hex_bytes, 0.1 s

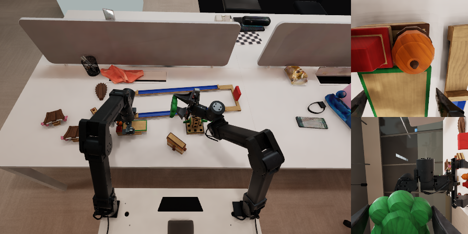R 11 664 497, -93 -13 33, -16 98 -6, 70. L -214 871 486, 1 100 0, -6 0 100, 84. Camera 915, 2 85 53, 100 -2 0

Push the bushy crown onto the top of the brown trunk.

7FD8588847FE7BA821AC57F88067B57F87F7806055
